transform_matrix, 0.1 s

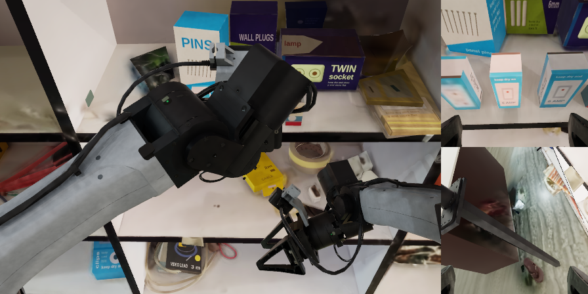R 269 -41 98, -19 88 -44, 81 -12 -57, 84. L 341 19 371, 87 2 -49, 3 -100 0, 79. Camera -80 1 728, 70 7 -71, 7 -100 -3
right matrix: 0.557 0.810 -0.185 0.269 0.464 -0.118 0.878 -0.041 0.689 -0.575 -0.442 0.098; gripper: 0.084
left matrix: 0.491 0.028 0.871 0.341 0.015 -1.000 0.023 0.019 0.871 0.002 -0.491 0.371; gripper: 0.079

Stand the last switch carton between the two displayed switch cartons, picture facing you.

left matrix: 0.469 0.053 0.882 0.331 0.041 -0.998 0.039 0.030 0.882 0.018 -0.470 0.387; gripper: 0.098
